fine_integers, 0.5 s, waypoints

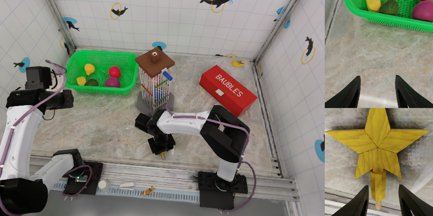R 112 -46 20, -11 -8 -99, 44 -90 3, 35. L 231 356 199, 55 12 -83, 21 -98 0, 40. Camera -156 -47 829, 52 2 -85, 8 -100 2
11178,-4566,2027,30005,6910,-1906,3489,23072,35636,19883,-29286,-3156,-8985,3998

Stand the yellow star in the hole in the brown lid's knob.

11624,-3768,1775,30311,7001,-1546,3422,23039,35681,19973,-29183,-3146,-9060,4048
